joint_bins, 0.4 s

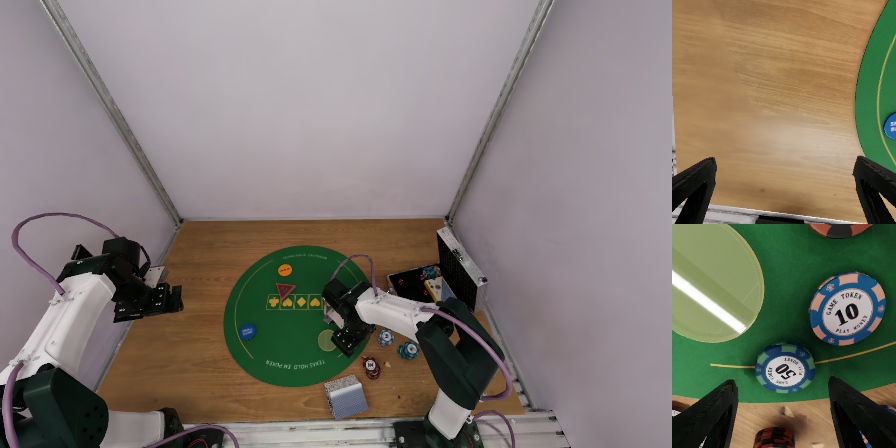R joints 41 100 61 -51 0 -3, 220 -117 28, -2 -1 -100, 68 -73 -1, 57. L joints 17 83 73 -70 1 7, 267 384 159, 16 3 -99, 17 -99 0, 88. Camera -64 -50 817, 69 -3 -72, -3 -100 1

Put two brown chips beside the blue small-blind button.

122 87 102 131 114 70 167 128 128 128 128 128 128 255
